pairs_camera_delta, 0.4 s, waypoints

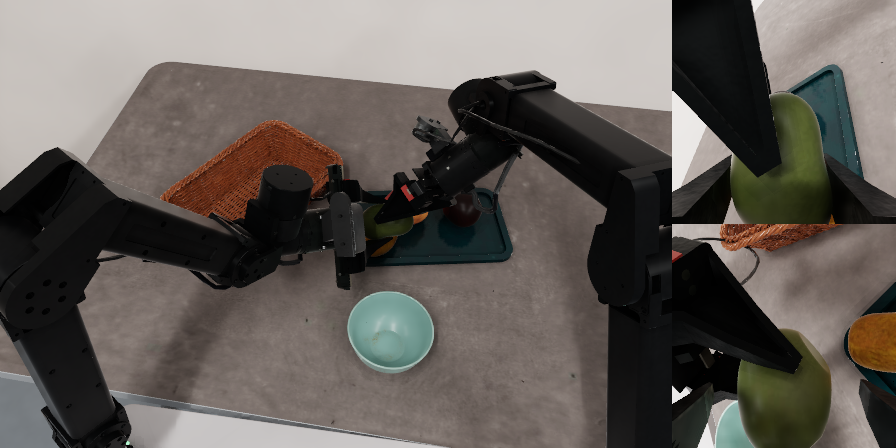R 85 -13 757, -71 53 46, 48 -11 87, 87. L 67 -4 764, 84 -11 54, 8 99 8, 49. Camera 722, 0 -63 -78

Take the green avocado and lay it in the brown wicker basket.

R: position x=+30 y=-20 z=-16 rotation rx=+0.1 ry=+0.1 rz=+0.0 grip=+1 | L: position x=-33 y=-12 z=+3 rotation rx=-3.4 ry=-2.3 rz=+0.5 grip=-43
